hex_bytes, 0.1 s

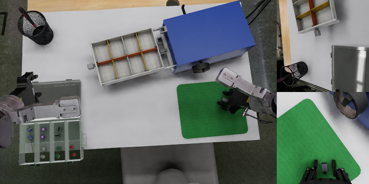R 290 799 118, -32 92 20, 52 -1 86, 32. L -288 657 130, -3 86 50, 6 50 -86, 45. Camera 816, 0 98 17, 100 0 0

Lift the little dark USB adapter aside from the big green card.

7FE7FE7FC800800800FFF8008008008008008005DB
